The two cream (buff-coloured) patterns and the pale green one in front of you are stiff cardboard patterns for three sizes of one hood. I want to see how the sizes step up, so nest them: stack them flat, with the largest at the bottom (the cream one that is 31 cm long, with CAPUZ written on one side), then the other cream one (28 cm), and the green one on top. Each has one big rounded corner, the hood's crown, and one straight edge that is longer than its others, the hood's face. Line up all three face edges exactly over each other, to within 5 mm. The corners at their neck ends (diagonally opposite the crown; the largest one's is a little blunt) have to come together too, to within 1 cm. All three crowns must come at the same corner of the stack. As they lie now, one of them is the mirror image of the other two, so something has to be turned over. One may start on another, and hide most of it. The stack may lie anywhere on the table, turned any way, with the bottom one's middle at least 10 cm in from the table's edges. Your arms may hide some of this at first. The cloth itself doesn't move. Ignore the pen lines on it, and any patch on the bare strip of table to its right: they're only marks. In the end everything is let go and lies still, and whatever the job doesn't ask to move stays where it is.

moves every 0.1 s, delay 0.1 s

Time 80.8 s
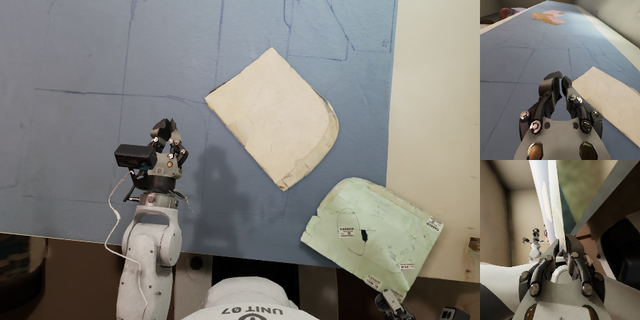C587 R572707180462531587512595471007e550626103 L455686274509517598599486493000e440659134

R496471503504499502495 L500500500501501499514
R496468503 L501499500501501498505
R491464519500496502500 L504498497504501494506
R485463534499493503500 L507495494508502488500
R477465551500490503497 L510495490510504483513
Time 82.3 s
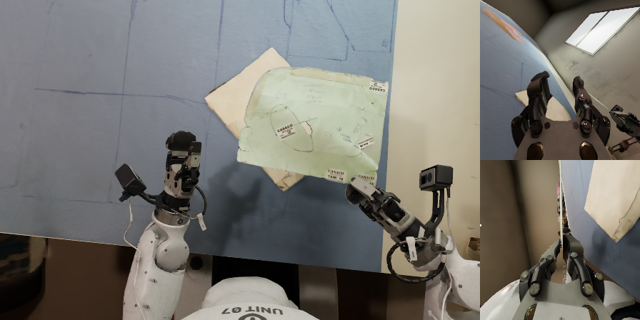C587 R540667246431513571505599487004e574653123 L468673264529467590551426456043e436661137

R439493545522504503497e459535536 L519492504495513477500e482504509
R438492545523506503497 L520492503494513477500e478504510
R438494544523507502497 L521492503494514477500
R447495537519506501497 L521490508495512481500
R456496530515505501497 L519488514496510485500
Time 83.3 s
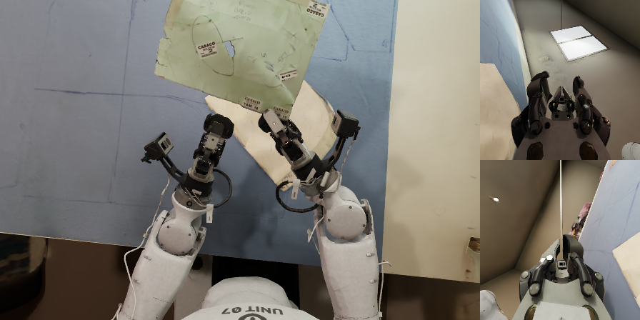C587 R504664276441475577507593536004e550670149 L483665271537464585494407463044e429665148

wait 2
L499495514500498499500
L499490527
L502485532501498500491
L506485531501499500491
L506489522501499500474
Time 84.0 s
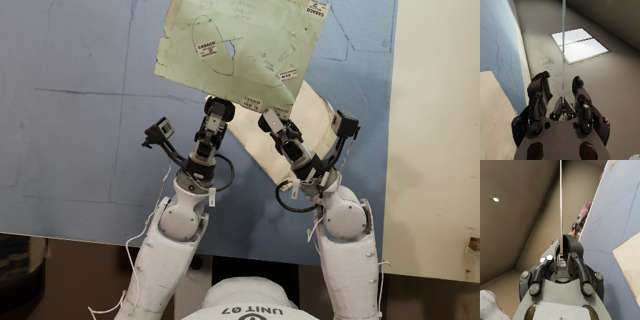C587 R504664276441475577507593536004e550670149 L485661282535464586494407464037e432667155

L504492513501500500478
L501498506500500500471
L500499502500500499482
L500500500500500499493
hold
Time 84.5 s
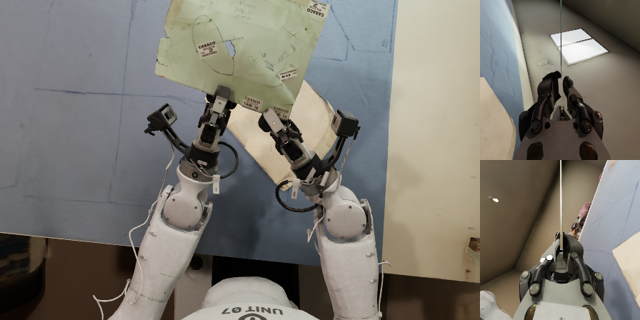C587 R504664276441476577507593535005e550670149 L486659285535463586494407463005e433668159

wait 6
R500499499501500500522
R500499499501500500522
R500501500500500500517
R500503501
R500502500 L500498500
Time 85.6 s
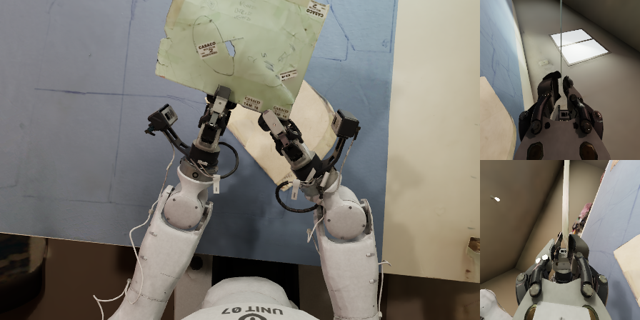C587 R504663276441474577507593537025e550670149 L486660285535464586494407464005e434668159

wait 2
R508505490500500500509
R517508480500500500509
R525512474500501497514 L498501499500498504496
R528511473500501495510 L496502499501497508496
R527506487501502490500 L491507498502494517496
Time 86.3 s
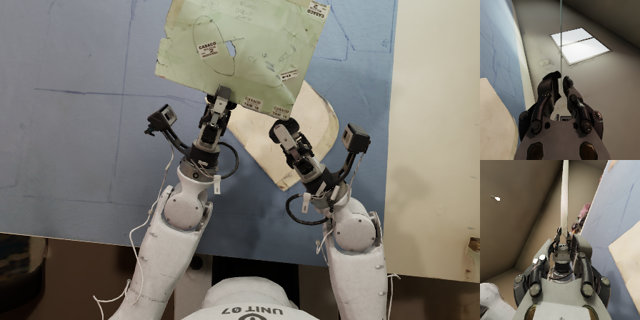C587 R510666269441475577509593537038e554669143 L486660285536464586498407462005e433668158

R523501502502503486496 L487511497503492526496
R521494512503504483489 L483512495505491531496
R520492516504503482491 L482512495506491533496
R520490518505502482489 L482512495505491533496
R519491518504502482492 L483512495506492533496
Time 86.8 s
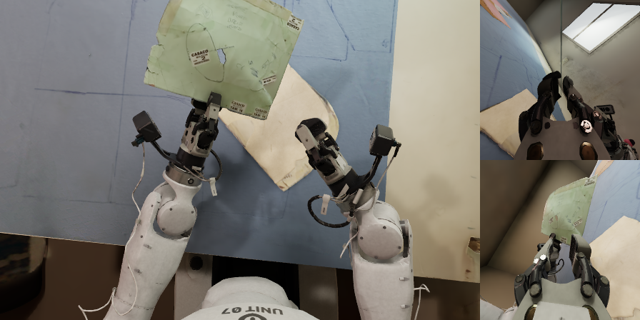C587 R522665272440490580537584538030e561668142 L479667284539476589553427457005e426666155

R519491518504502482488 L483512494507494533496
R519490518505501482492 L483513494506494534496
R520490518505500482488 L483512495507495534496
R520490518504500482492 L483511494507496534496
R519491518504500482491 L483512495507497534496
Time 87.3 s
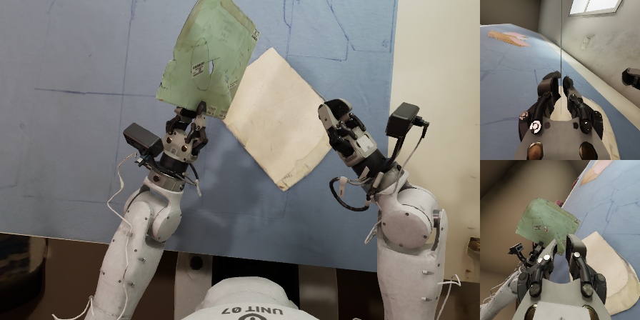C587 R531662279441504581560569541014e569670149 L472674282542487590586473456005e417664152

R519491518504499481495 L485512494508498534496
R512498518504499481492 L492512494508501534496
R505504517504499480500 L501513494508503534496
R493516515502498479500 L512513494509507533496
R486523515501497479500 L520513494509510532496
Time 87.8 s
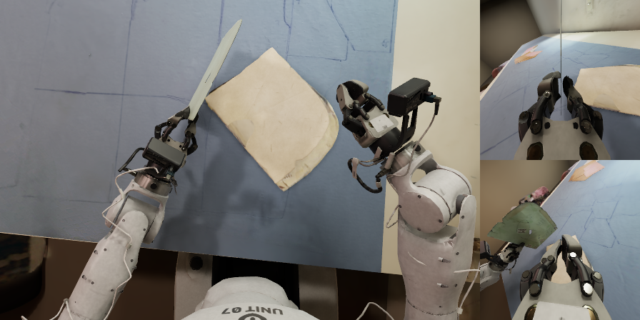C587 R536663288445522581581539544000e579670161 L468682279549500587579542456005e404659154

R481526514500496479500 L523513494510511532496
R481527514500495479500 L524512494511512532496
R481526514500494480500 L524512494513513531496
R482527514500494480500 L524512494514514531496
R482527515500493480500 L523514494514515530496
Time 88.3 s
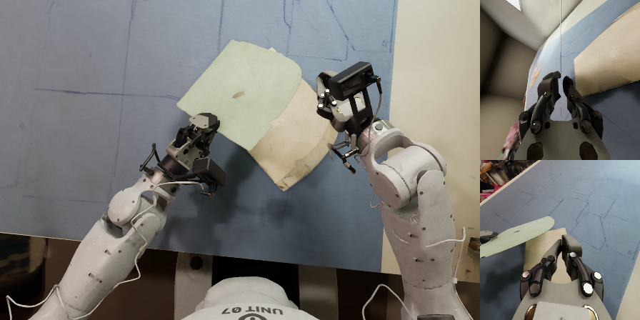C587 R528676295450541576586511550000e581670173 L478688276562512578537583458005e397657162

R482527515499493480500 L523514495515516530496
R484526514499493481500e492498528 L521515496515516527496
R484526512499493484500 L520515496514515523496
R489526508499495490500 L512518497509510515496
R494525504500497494500 L507520498504505507496
